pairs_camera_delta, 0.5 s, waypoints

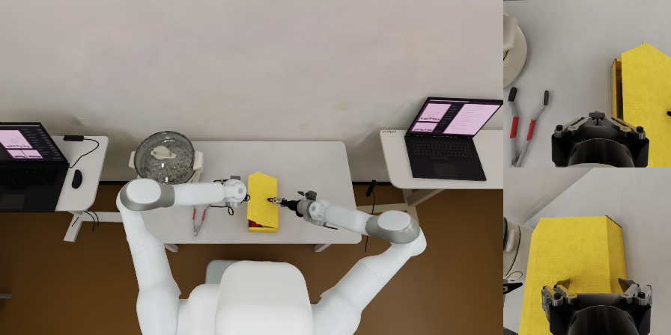R 114 171 1377, -59 -4 80, 76 29 58, 89. L -65 145 1327, 0 15 99, 100 1 0, 0. Camera 1413, 0 -43 -90

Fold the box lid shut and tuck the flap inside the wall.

R: position x=-13 y=+5 z=+9 rotation rx=-0.2 ry=+0.5 rz=-0.3 grip=+1 | L: position x=+0 y=+0 z=+0 rotation rx=+0.0 ry=+0.1 rz=+0.1
